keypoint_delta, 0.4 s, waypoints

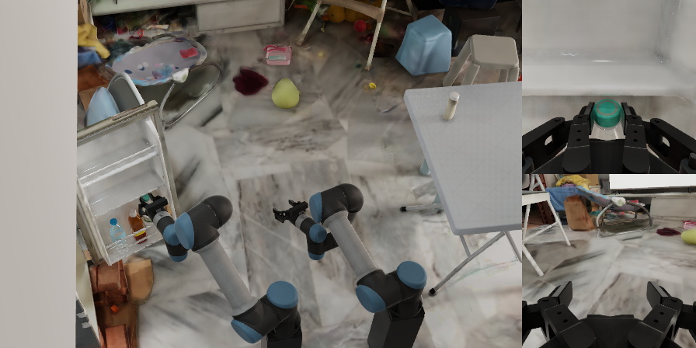R 102 2475 1891, -55 29 78, 82 5 56, 85. L -491 2196 1716, -51 22 83, 85 -2 53, 30. Camera 2800, 0 76 65, 100 0 0

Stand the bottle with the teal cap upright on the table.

R500500500496500497504500503 L578425386475461489525460521
